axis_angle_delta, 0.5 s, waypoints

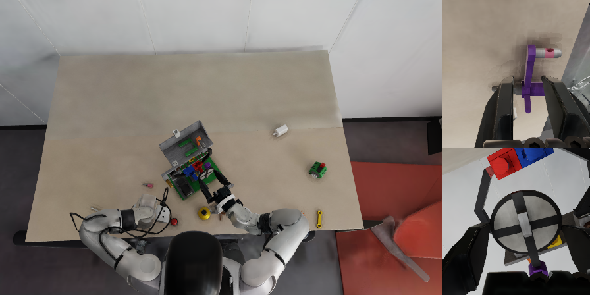R 312 5 142, 79 61 -3, -55 73 41, 63. L 174 246 29, -18 34 -93, -98 0 19, 24. Camera 26 -43 1092, 38 1 -92, 4 -100 1

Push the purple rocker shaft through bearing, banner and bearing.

right position: 0.0 0.0 0.0; gripper: 2.3
left position: -0.4 0.3 -0.9; rotation: -0.21 0.87 -0.45 0.4; gripper: 2.5
